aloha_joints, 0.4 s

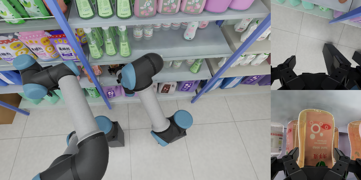R joints -149 -46 119 -230 -96 183, 527 188 95, 85 37 -38, -40 92 0, 78. L joints -155 -120 117 -86 -89 11, 189 490 301, -2 0 -100, 25 -97 -1, 85. Camera -199 38 1029, 45 -1 -89, -7 -100 -2
[-2.704, -2.097, 2.048, -1.505, -1.561, 0.189, 1.00, -2.604, -0.811, 2.070, -4.009, -1.683, 3.192, 0.92]

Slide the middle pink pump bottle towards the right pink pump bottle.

[-2.704, -2.097, 2.048, -1.505, -1.561, 0.189, 1.00, -2.604, -0.814, 2.071, -4.010, -1.683, 3.192, 0.45]
